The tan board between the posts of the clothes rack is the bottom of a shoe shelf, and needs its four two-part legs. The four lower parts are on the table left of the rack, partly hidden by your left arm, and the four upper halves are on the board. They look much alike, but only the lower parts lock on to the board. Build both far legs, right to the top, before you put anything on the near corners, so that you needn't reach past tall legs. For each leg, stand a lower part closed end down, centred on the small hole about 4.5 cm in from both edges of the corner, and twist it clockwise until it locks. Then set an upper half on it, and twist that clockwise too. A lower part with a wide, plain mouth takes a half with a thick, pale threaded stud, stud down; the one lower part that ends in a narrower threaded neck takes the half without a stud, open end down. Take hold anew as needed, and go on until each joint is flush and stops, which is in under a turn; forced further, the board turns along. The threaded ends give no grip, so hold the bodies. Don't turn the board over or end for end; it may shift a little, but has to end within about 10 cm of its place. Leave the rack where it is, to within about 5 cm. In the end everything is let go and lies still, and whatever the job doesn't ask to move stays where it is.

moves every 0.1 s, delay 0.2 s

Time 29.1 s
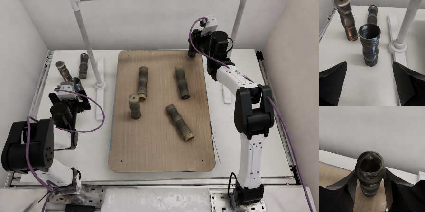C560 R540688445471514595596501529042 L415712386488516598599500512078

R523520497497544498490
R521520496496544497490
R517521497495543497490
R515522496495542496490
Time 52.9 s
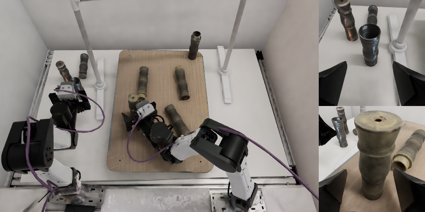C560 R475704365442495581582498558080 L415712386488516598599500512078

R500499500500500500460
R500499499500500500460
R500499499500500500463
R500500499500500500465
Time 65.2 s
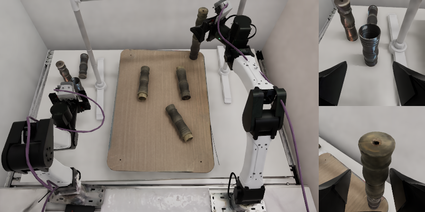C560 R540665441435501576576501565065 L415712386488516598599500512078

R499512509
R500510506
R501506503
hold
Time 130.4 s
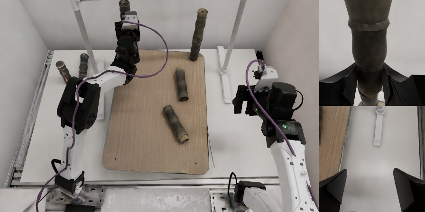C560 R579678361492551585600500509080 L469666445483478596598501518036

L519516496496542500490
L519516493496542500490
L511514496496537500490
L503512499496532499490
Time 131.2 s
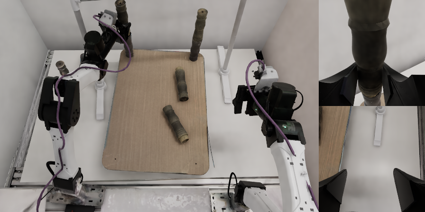C560 R579678361492551585600500509080 L469667445545479587589500454036

L503514505497502500490
L501514506497501500490
L500514506
L500514506
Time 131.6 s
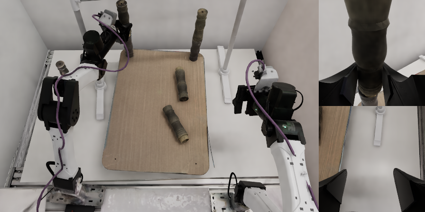C560 R579678361492551585600500509080 L470666444549479585587500450036

L499513505
L499513503
L499512502
L501510500
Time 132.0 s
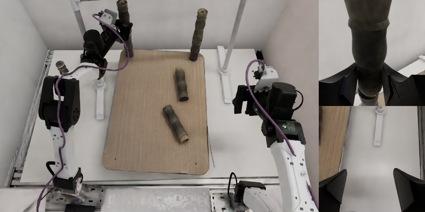C560 R579678361492551585600500509080 L470667445549479585586500450036

L502506499
L502504498
L502504499
L501504499
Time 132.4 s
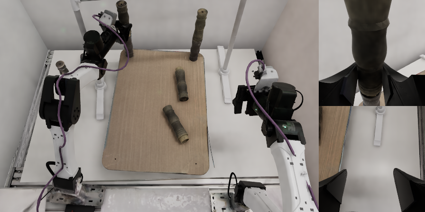C560 R579678361492551585600500509080 L470669446549480585587500450036

L500504499
L500504499
L500504499
L500504499
L499504499
L500504499
L500504499
L500504499
L499504500
L499504500498500500540
L500504500498500500540
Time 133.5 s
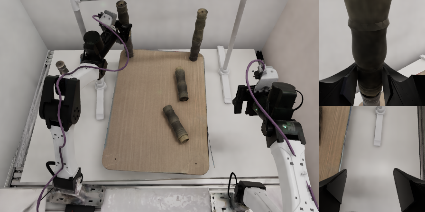C560 R579678361492551585600500509080 L470669446549480585587500450036

L500504500498500500540
L500488500504500499516
L500476501509500499511
L500475501509500499507
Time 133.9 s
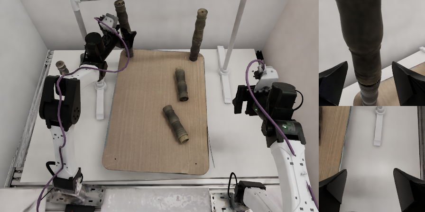C560 R579678361492551585600500509080 L470676445549489586587496450077

L500475501509500499500
L500477501508500499500
L500480501507500499500
L491488504502484501500
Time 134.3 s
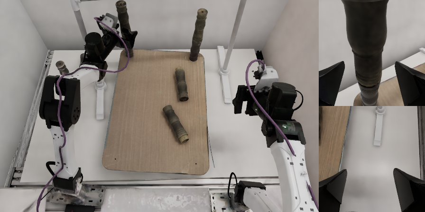C560 R579678361492551585600500509080 L470674445549486586587497450086

L481498506496467502500
L479504504491458503500
L483506497488455504500
L483505492488456504500
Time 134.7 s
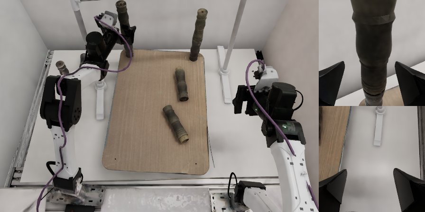C560 R579678361492551585600500509080 L468671448537483591592498462086

L477502491488455504500
L474499491490454503500
L474499490491454503500
L478507490491454503500
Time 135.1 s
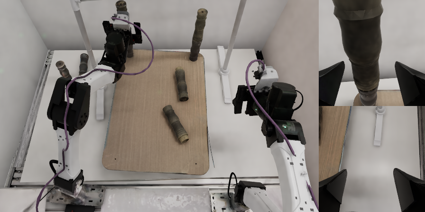C560 R579678361492551585600500509080 L469672447503491600600498497086

L482523490489455504500
L485536490486456505500
L486539489485456506500
L489532490486460506500
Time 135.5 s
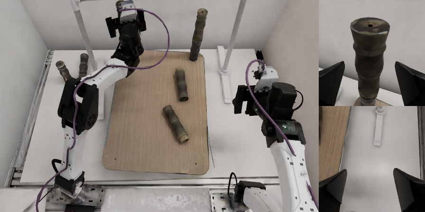C560 R579678361492551585600500509080 L467663446464489593593492535086

L492525491488464505500
L496515493489477505500
L499508495489488506500
L499510495488495507479
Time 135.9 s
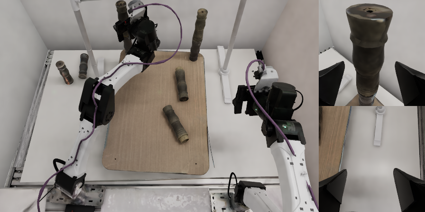C560 R579678361492551585600500509080 L466666446434492575575491565086

L501511497489498507479
L502517498489499507484
L503519499489500507500
L503518499489500506500
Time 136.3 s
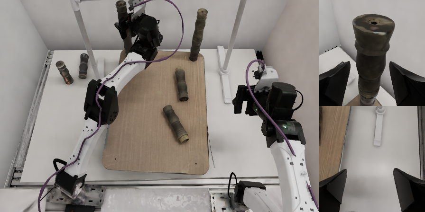C560 R579678361492551585600500509080 L465664445429493570571491570066

L503518499489500506500
L503517499490500506500
L503513499493500504500
L502510500496500503500
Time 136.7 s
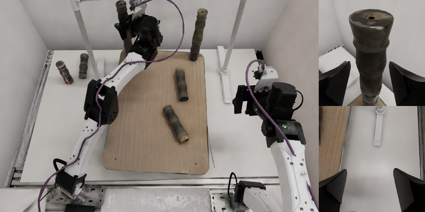C560 R579678361492551585600500509080 L465665445429494570570495571065

L501508500497500502500
L500507501
L500506501
L500505501
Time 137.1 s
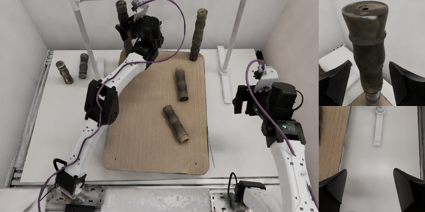C560 R579678361492551585600500509080 L466667445429495571571501571065

L499503500
hold
hold
L499495500
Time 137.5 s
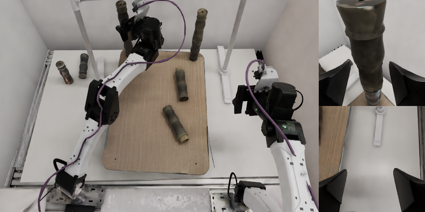C560 R579678361492551585600500509080 L466669445429496571571503571065

L499494500
L499494500
L499494500
L499494500502500499494
L499494500502500499494
L499495500502500499488
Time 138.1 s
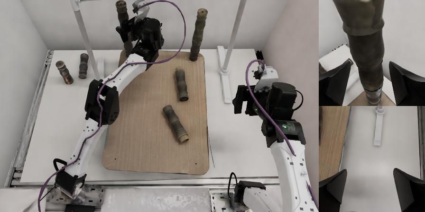C560 R579678361492551585600500509080 L466670445429496571571504571065

L499495500502500499488
L499496500501500499488
L499496500501500499488
L500497500501500499488
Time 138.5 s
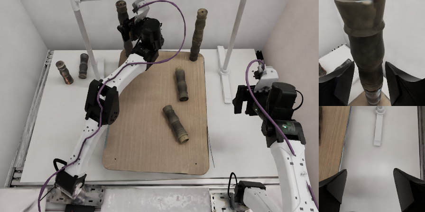C560 R579678361492551585600500509080 L466669445429496571571503571050

L500497500501500499488
L499497500501500499488
L499497500500500500488
L500498500500500500494
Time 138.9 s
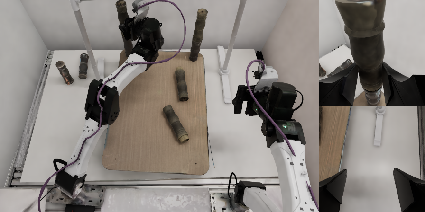C560 R579678361492551585600500509080 L466669445429495571571502571037

L500498499500500500494
L506502505502512499494
L511507511503523499504
L514509511502533499500
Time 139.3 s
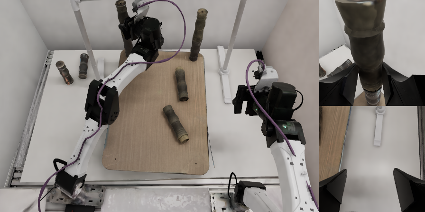C560 R579678361492551585600500509080 L466669445430495571571502571036

L515509509501537500500
L517510508501539500500
L518510507500540500500
L519510506500541500500
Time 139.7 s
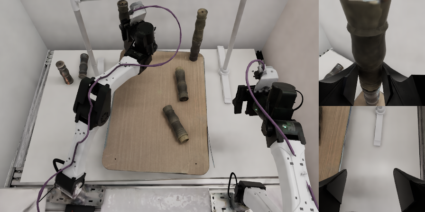C560 R579678361492551585600500509080 L467669446448495586586501552036

L520511504499542500500
L521511502499542500500
L521512499499543500500
L521512497498543500500
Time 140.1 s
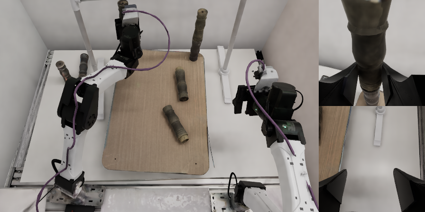C560 R579678361492551585600500509080 L468670446474495597597502526036

L521512494498543500500
L520513492498542500500
L520513489498542500500
L512511491498537500500
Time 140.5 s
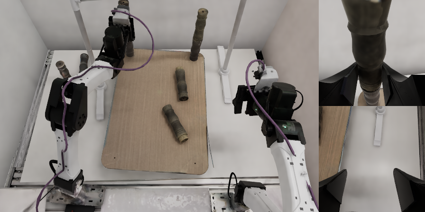C560 R579678361492551585600500509080 L469670447513495599599501487036

L504510494497531500500
L504510494497522500500
L504509496498514500500
L505509498499508500500
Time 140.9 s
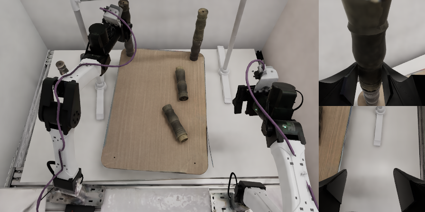C560 R579678361492551585600500509080 L470670446542496591591500458036

L504508499499505500500
L504508500499504500500
L504509500499504500500
L504509500499504500500
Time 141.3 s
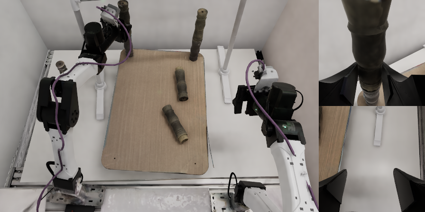C560 R579678361492551585600500509080 L470670446547496588588499453036

L504508500
L504507499
L503507500
L501507500
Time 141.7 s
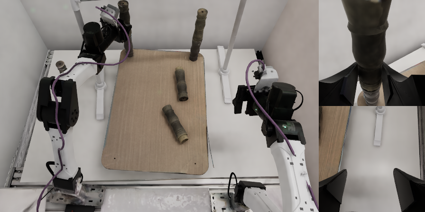C560 R579678361492551585600500509080 L470670446550496587587500450036

L500507500
L500506500
L500506500
L500506500
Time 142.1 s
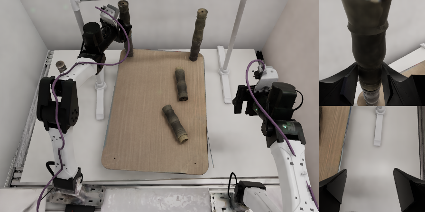C560 R579678361492551585600500509080 L470670446550495586586500450036

L500506500
L500506500
L500506500
L500506500
L500506500
L500506500
L500506500
L500506500498499500540
L500506500498499500540
L500503500499499501540
L499487499504499500514
L498474500508499500509
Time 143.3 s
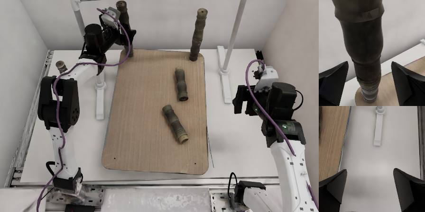C560 R579678361492551585600500509080 L470675446550500586586497450073

L498472500509499500500
L498473500508499500500
L498474500508499500500
L498477500507499500500
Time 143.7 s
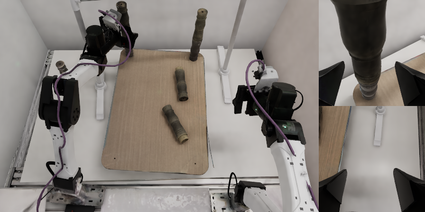C560 R579678361492551585600500509080 L470679446551503586586496449086

L488480503504482501500
L479485506500465502500
L480489504497456502500
L483500501494454502500
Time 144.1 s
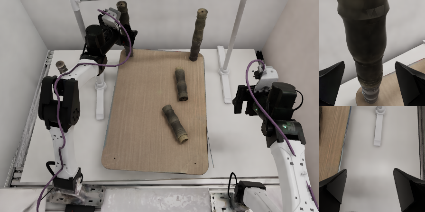C560 R579678361492551585600500509080 L469674447545499589589498455086

L482510499492455502500
L477512500493454502500
L479513501494456502500
L484520502494459502500
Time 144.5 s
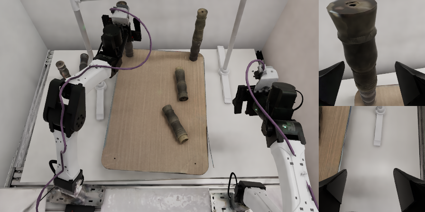C560 R579678361492551585600500509080 L471669446514498599599499486086

L493527505492474503500
L498528506490487504500
L496527505490494505478
L496522506492497504478
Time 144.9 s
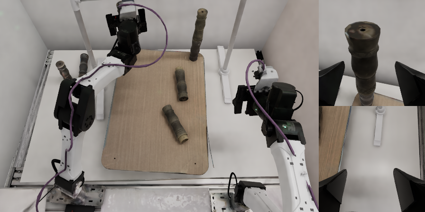C560 R579678361492551585600500509080 L470662446479494598598495521086

L497525506493498503484
L497528506492499504500
L498527506492499504500
L498527507492499504500
